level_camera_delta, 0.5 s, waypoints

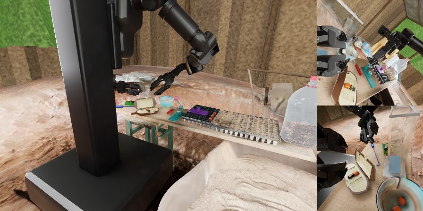R -35 287 1143, -73 67 13, 65 74 -20, 23. L -148 299 1229, 98 17 -7, -17 67 -72, 16. Camera 447, 0 32 95, 100 0 0

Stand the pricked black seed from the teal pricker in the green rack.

R475542490510456444499 L425542556461479549484
